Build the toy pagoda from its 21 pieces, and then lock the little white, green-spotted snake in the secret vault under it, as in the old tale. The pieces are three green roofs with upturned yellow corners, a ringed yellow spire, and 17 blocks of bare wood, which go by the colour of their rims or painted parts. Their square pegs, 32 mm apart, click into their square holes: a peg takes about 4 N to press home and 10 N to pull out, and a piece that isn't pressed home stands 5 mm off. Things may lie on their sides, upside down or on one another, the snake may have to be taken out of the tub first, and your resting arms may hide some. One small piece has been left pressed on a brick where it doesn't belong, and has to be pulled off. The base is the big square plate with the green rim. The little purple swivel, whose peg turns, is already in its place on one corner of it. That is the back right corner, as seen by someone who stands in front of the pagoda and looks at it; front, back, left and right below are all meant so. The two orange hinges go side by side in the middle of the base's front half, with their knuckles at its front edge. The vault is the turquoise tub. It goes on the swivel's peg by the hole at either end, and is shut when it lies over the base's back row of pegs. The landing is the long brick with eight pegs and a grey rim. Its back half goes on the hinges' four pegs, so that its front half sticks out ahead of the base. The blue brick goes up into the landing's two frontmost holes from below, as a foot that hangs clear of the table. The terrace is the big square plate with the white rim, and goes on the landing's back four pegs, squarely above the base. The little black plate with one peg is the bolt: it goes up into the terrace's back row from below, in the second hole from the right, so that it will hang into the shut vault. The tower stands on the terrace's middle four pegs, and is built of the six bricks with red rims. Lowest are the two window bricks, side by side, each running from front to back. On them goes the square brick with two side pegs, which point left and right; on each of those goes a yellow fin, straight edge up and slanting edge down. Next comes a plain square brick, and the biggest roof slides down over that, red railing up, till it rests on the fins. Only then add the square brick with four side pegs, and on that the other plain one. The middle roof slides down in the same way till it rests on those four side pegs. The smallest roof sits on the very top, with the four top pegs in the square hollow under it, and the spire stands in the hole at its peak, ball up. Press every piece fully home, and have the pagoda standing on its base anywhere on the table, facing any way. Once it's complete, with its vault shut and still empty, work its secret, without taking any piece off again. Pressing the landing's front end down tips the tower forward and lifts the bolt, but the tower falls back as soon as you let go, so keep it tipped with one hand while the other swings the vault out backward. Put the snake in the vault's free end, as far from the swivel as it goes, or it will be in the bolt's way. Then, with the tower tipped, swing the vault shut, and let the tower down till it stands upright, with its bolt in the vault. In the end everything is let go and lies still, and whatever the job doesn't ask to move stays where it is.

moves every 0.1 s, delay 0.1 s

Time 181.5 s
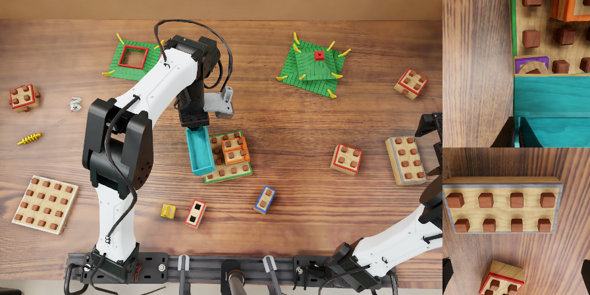C569 R618687313488599500507501400094 L482691334494598482524484404004

L500503500
L499503500
L499503500
L499503500
L499503500
L499503500
L499504500
L499504500
L499504500
L499504500
L498504500
L498504500
L499504500
L499504500
L498504500
L498504500
L498504500
L498504500
L498504500
L498504500
L498504500
L498504500
L498504500
L498504500
L498504500
L498504500
L498504500
L498504500
L498504500
L498505500
L498505500
L498505500
L498505500
L498505500
L498505500
L498505500
L498505500
L498505500
L498505500
L498505500
L500504499
L501504498
L502503498
L503502497
L503501498
L503501498500498499497
L504500497
L505499497
L505499497
L505499497
L505499497
L505499497
L505499498
L505499497
L505499497
L505499497
L505499497
L505499497
L508499496500500498497
L510499494
L510499495
L509499495
L509499495
L509499495
L509499495
L509499495
L510499495
L510499495
L509499495
L509499495
L511499494499501497497
L512499493499501497497
L512499493499501497497
L512499494499501497497
L512499494499501497497
L512499494499501497497
L512499494499501497497
L512499494499501497497
L512499494499501497497
L512499494499501497497
L512499494499501497497
L512499494499501497497
L512495494499501497497
L512491493499501497497
L511491495503501503497
L511492496508500510497
